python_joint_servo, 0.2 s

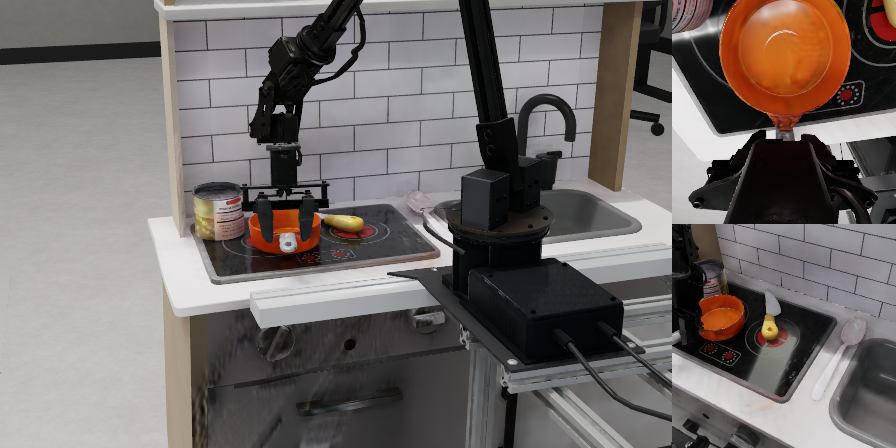R joints 33 13 32 12 55 35, 200 162 48, -25 4 -97, -18 -98 0, 31. Camera -727 374 414, 90 -26 -35, -28 -96 0
arm.servo_j([0.568, 0.234, 0.556, 0.214, 0.955, 0.607])
arm.gripper.move(0.031)

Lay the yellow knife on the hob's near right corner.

arm.servo_j([0.540, 0.194, 0.522, 0.188, 1.041, 0.583])
arm.gripper.move(0.032)
